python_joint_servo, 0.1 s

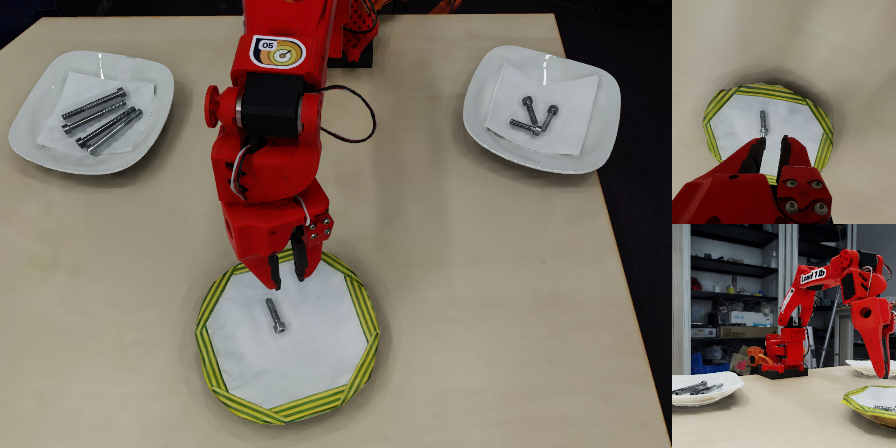R joints 6 38 -38 77 122, 286 -21 57, 23 -3 -97, -39 91 -12, 13. Camera 460 10 457, -47 0 -88, 0 100 0
arm.servo_j([0.110, 0.665, -0.666, 1.345, 2.128])
arm.gripper.move(0.013)

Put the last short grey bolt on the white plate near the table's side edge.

arm.servo_j([0.121, 0.745, -0.737, 1.343, 2.151])
arm.gripper.move(0.012)
